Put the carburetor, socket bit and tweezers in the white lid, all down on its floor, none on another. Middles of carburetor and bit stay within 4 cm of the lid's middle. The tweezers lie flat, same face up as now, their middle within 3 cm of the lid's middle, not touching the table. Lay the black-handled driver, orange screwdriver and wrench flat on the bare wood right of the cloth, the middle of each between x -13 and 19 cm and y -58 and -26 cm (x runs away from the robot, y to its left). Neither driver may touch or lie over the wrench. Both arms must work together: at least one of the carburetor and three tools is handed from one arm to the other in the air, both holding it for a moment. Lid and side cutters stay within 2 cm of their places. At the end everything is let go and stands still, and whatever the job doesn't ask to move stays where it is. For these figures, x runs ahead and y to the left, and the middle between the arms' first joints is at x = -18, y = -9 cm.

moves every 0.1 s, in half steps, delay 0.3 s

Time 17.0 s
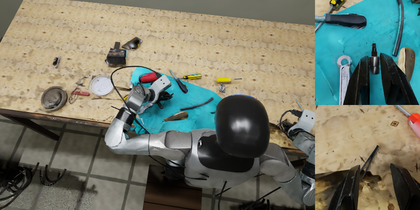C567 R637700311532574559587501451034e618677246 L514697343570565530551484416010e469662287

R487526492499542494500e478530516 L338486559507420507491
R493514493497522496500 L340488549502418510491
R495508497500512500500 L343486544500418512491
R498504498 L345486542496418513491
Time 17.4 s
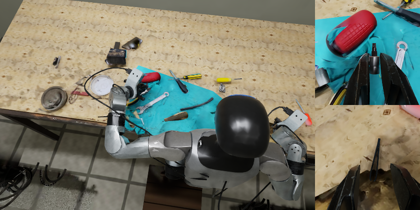C567 R634705312552571548566502425034e613685249 L488696355550564558582486444010e469664284

R498504500 L346488538494418511491
R496504501e507490495 L359504531487424510491
R496504499e509488492 L368520524485428509491
R496504499 L389544512481436509491
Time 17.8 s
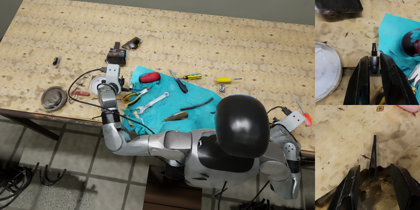C567 R634706311556571543561501421034e613685249 L461695363513567573599492490010e470664288

L399554505480440511491
L428556494481458509491
L448536492487472510491
Re512488496 L462516488492484512491
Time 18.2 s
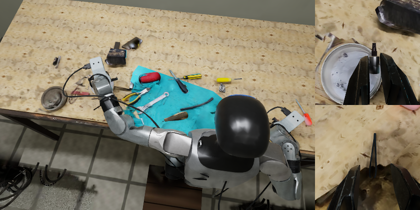C567 R633706311556571543560500420034e613684249 L443698370483571568595493530010e473662301

Re512488496 L481502497497494509491
L486490500501498506491
L490488504503500506491
L490488502
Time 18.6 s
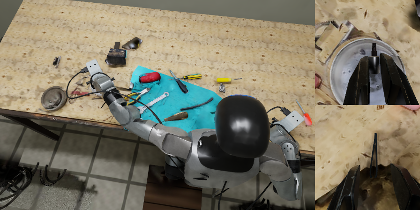C567 R633706311556571543560500420034e614684249 L436705369472576559589498546010e477663308

L493488505503502506491
L495488505
L494490503
L496496499
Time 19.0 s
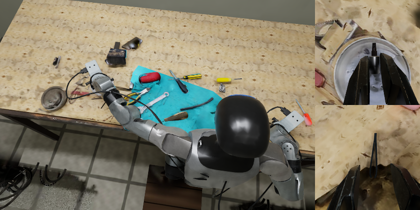C567 R633706311556571543560501420034e614683248 L435706369470576558589499546010e477663308

L498498498
hold
hold
hold
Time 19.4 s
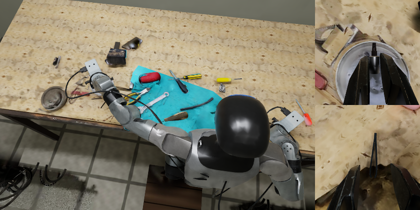C567 R633706311556571543560501420034e614683248 L435704369470575559589500546010e477662309

hold
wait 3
R507506503498504500490 L498506498
R513514508498506500490 L498512498502500502491
R518530511498512502494 L495526497505498503491
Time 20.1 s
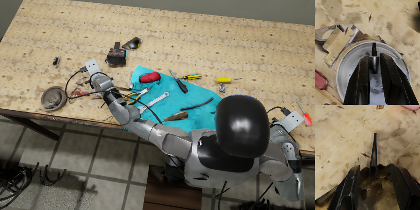C567 R633706311556571543560500420034e614683248 L435704369469575559589500546010e476663308

R520542511498516502500 L501532504509500503491
R512538508498512502500 L506524511508502501491
R507528503498506500500 L504514510506502499491
R502514500 L501508506
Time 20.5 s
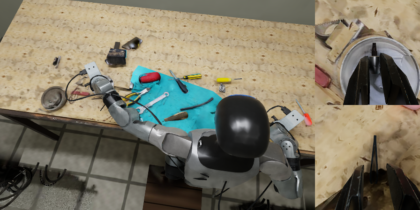C567 R635709313558571540557500418024e614684250 L433708367468574559589502546010e476664307

R500508500 L502508502
R498508498 L502506502
R498508498 L502506502
R498508498 L504504501
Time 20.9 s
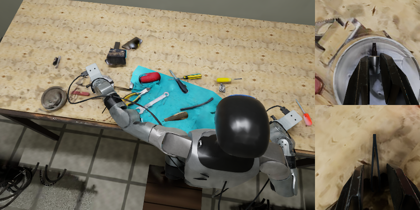C567 R637712314560571538554500416024e613686252 L434710369468572561589500546010e476666307

R498508498 L504506501
R498506498
R498506498
R498506498
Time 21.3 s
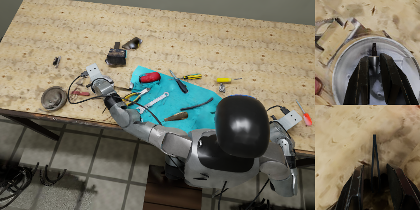C567 R637712314560571538554500416024e613687252 L434710369468572561589500546010e476666307

R498506498
R498504498498500502476 L500500500500500500526
R498500498498500502476 L500498500500500500526
R494500501499498504489 L500498500500500500519
R494502501499498504491
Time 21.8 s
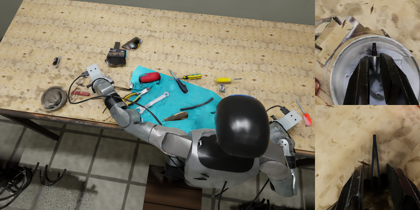C567 R637712313560571538554500416018e613687252 L434710369469572561589500546013e476667307

R494502501500498502491
R496502501500498502491
R496486501500496502491
R496472501500494502491
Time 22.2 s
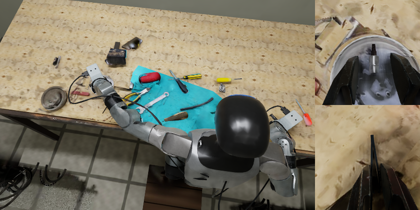C567 R637712313560571537553499415010e613686252 L434711369469573561589500546035e476667307

R493442507505468495491 L498478500500502502500
R492424513509442490491 L498456500500506502500
R476422528512424488491 L523432502504530501500
R463428545516418489491 L547420502504554501500
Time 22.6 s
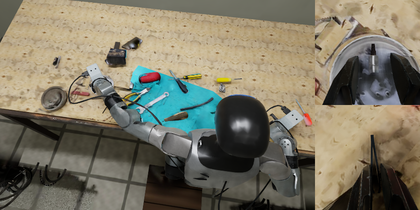C567 R636708313557571541559499419010e615683250 L434710369468572561589500545035e476665306

R447444558517418491491 L592430505507572503500
R439458563514420489491e524472512 L632452511508578501500
R427474571513420490491 L662468512510582498500
R417486575513420490491 L674456524518584497500
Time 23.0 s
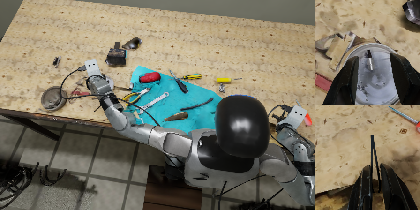C567 R631698318537566566587500451010e620673246 L437698368479571567596503528035e473662302

R409496574507420493491 L675458516516584497500
R406500568505422491491 L669464506514582500500
R403502563501422492491 L664470497510582500500e504502512
R400504555499422492491 L660480488507580503500e506506523
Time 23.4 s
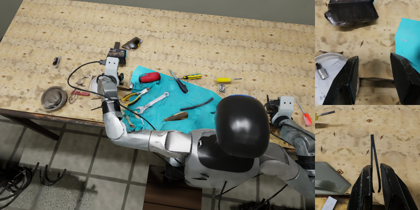C567 R616693331500558582600499501010e625670252 L463695369513569571598503479035e470659294

R398506547494422489491 L655484480505580505500
R399510541494424487491 L653492469501578508500
R402516534489426484491 L652498463499578508500
R406514534491426481491 L652498461499578508500
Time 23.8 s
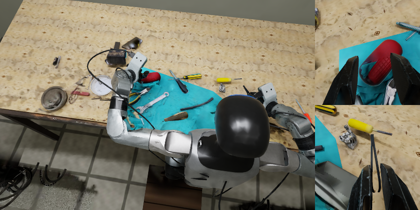C567 R593691344458557571583494555010e629668271 L497688369550565557571507430035e471659298

R407512538492426477491 L650500461498578511500
R412514541494426475491 L647502459498578512500
R437512537497444480491 L646516464498576514500
R465508532499464484491 L641526470500574514500
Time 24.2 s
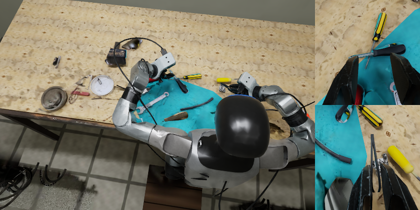C567 R576691349437563545552491585010e627665290 L522684364569565533534512407035e476661306

R489502522503484491491 L617544485500544510500
R495490517506492497491 L600558492499518506500
R502486514506500499491 L555544501
R500482514506500499491 L531522503
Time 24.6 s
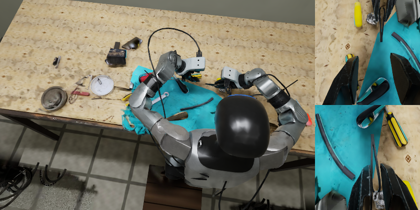C567 R564695353432571520520491598010e619663304 L550686357572570499486513402035e488663321

R498482514508500501491 L509506507
R498480514508500501491 L509500503
R498484511506500501491 L507496503
R499488508 L507496503
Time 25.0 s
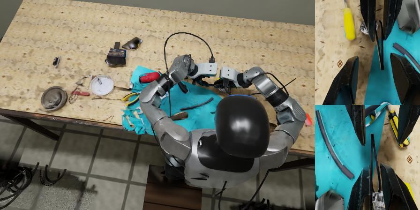C567 R564695354433572519518491598010e618663306 L559693356569572496481512403035e496666325

R499494504 L507496503
R500496502 L507494503
L505494503
L503494504
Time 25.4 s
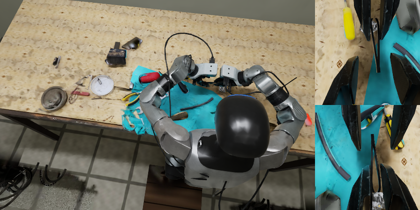C567 R564693355433571520518489598010e617662306 L560694356569572496482512402035e496667325

L502496502
hold
hold
hold
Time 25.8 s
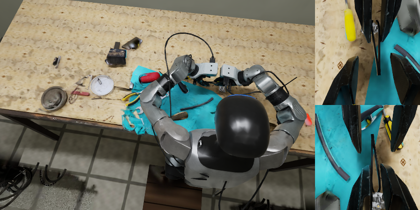C567 R564693355433571521518488598010e617662306 L560693356570571496482512402035e496667325

L499500496502500500466
L499500492502500500466
L499500492500502500480
L497500496500500500495
L498502498500500500495
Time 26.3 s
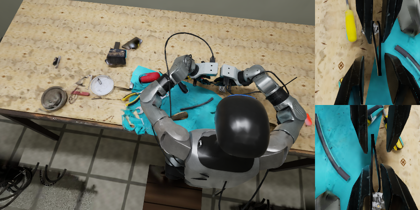C567 R564693355433571521518488598010e617662306 L560693356570571496482513402014e496667325

L498500498500500500495
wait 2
R500502500500500500536
R500502500500500500536
R500502500500500500528
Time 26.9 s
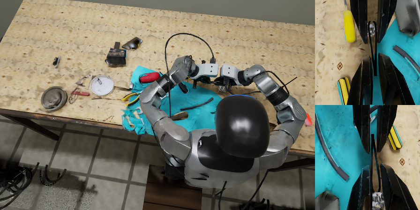C567 R564693355433571521518488598010e617662306 L560693356570571497482513403006e496667325

R500502500500500500509
hold
hold
hold
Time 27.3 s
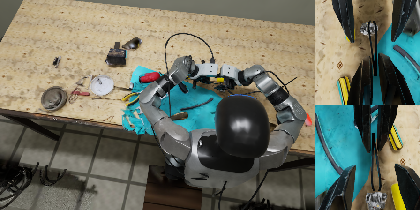C567 R564693355433571521518488598045e617662306 L560693356570571497482513403006e496667325

hold
R508486497500504500500
R515470495502508500500
R513462490508528501500 L480502501
R504460489516542501500 L458502503
R491474481516546501500 L420500507500478498495
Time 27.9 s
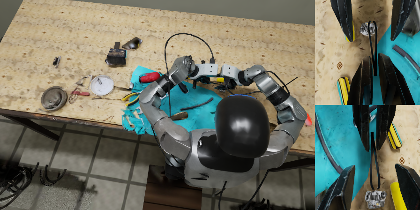C567 R565692355434572522519488597045e618662306 L560693355570571497482513403006e495667324

R484484478516544499500 L396498509499456496495
R484490476514540498500 L384496507501436494495
R488492476512534496500 L388488510503430493495
R497496480507526495500 L387484513503426493495
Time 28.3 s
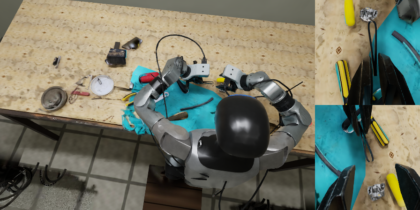C567 R565687354441569543541480589045e620663303 L549695356570572502490512401006e489667320

R502498486505520495500 L382482520503424493495
R502502486501514496500 L378484520503422493495e466498427
R489502486500510500500 L374482523505422495495e477508437
R485502482500508500500 L366480524505420495495
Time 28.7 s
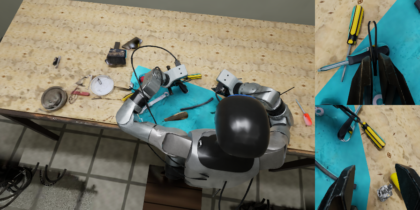C567 R562685351452565559557473577045e613671306 L527696357563571531534510407006e475666305

R483502481500508500500 L360480523504420497495
R478504477500510498500e511472506 L355488518501420496495
R472508476500514500500e512466508 L348494513497418496495
R468514477498514500500 L343498508495418497495
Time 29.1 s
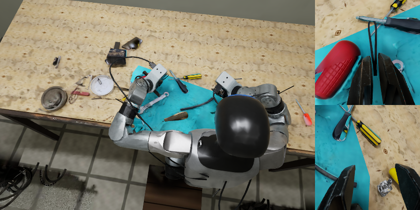C567 R562685349459564565564470570045e612670307 L502695360541570559577508437006e471667293

R462518476496512503500 L341504504493418495495
R446528493493514505500 L340510500493418493495
R424540505488516512500 L342514498493418493495
R407554536476516526500 L349534493493418493495
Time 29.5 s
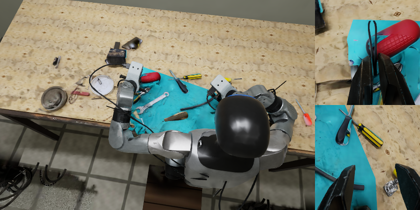C567 R558684347464562570569468564045e612666309 L479694363515569571596506474006e471669290

R412554571471522533500 L357550491491418493495
R434548564475520535500 L395560489489438496495
R458544541482520527500 L427560488490454500495
R481526517492512515500 L461544486490476504495
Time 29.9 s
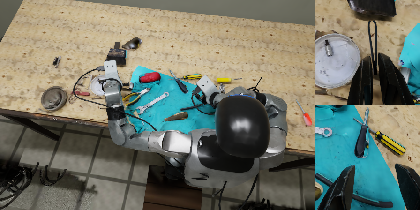C567 R541692350462566565578486560045e603666314 L452697364482570569596498527006e473672295

R489508508497504509500e489520494 L480518491495490505495
R496500503e495512497 L489502496495498507495
L493502497497500507495
R494496499 L493502495495500505495
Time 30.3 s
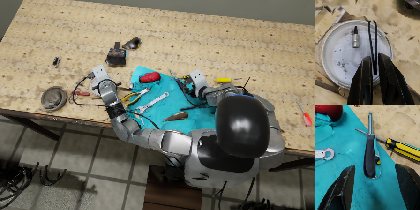C567 R536698355460566563584500554045e597671315 L443704363471573562589497546006e475674298

R496498499 L493502495497500505495
R496498499 L497502496
L497502496
hold
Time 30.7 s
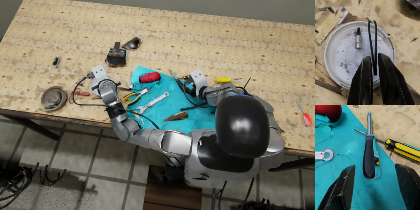C567 R536698356459566563584501554045e597672314 L443704363470573561589498546006e475674298

hold
hold
hold
R496508503500500500492 L500506500
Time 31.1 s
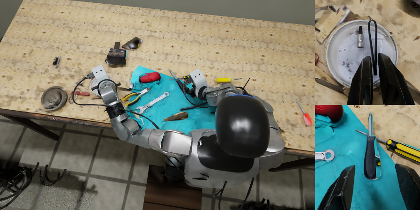C567 R536698355459566563584501554045e597672314 L442705363469573561589499546006e475674298

R495516507502498500492 L502512502
R490538514500498500495 L502524502
R487554518500496498500 L505534503
R491560518 L502532502
R496558513 L500524502
R499542506 L500516500
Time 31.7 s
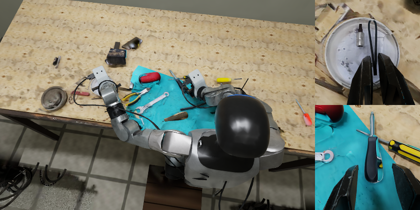C567 R534701357457565563583501555038e596673314 L443707363469573560589500546006e475675298

R498526502 L502510500
R500512500 L502506500
R500508500 L502506500
R500504500 L502504500
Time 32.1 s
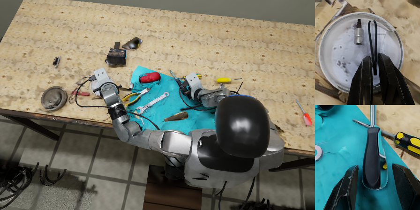C567 R533710359458566563583500556038e594676313 L442710363468573561589501546006e476677297

L502504500
hold
hold
hold
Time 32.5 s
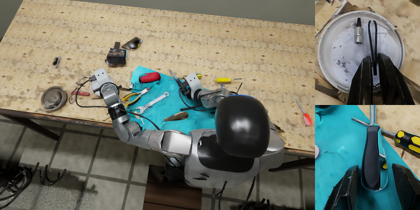C567 R534710359458566563583500556038e594676312 L443710363468573561589500546006e476677297

hold
hold
hold
R500500500500500500462 L500500500500500500514
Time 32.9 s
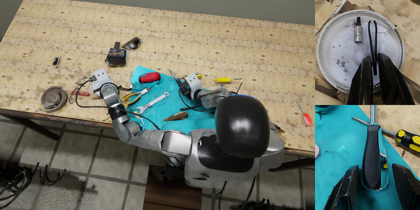C567 R533711359458566562583500556038e594676312 L443711363469573560589500546006e476677297

R500500500500500500462 L500500500500500500507
R500500500500500500469
R500500500500500500469
R500500500500500500469
hold
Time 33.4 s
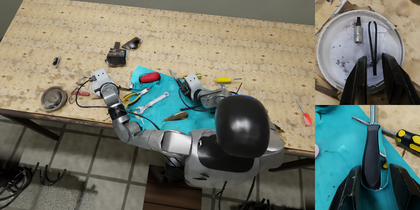C567 R533711359458566562583500556032e594676312 L443711363469573561589500546014e476677297

hold
L502476502500504502500
L502452502502510502500
R500476500 L525424492509538505500
R500454500 L550410484513562506500
R524412488501504506490 L596428468517580503500
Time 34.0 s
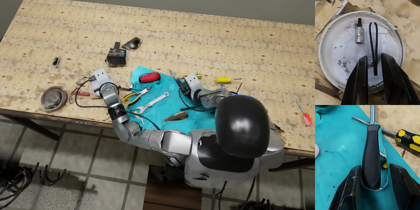C567 R533711359458566562583500556032e594676313 L442709363469573561589501545013e475676296

R556388481501510508490 L630440466522588500500
R604414465501512508490 L648464451517590495500
R624446451501508508490e602510441 L648462449516590497500
R639474445501510508490e611516411 L637476447510588500500
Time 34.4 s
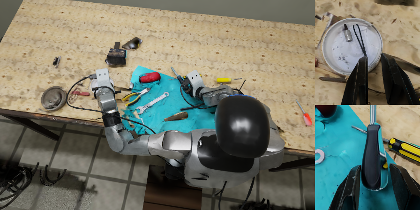C567 R537702359460565564585500553032e597674312 L451700356490571570599502512013e471670286

R637478445503508508490 L624494443504588501500
R640476450505510505490 L603520450501586504500
R642478450505510503490 L589546451497586505500
R627476459507510503490 L559556464495568507500
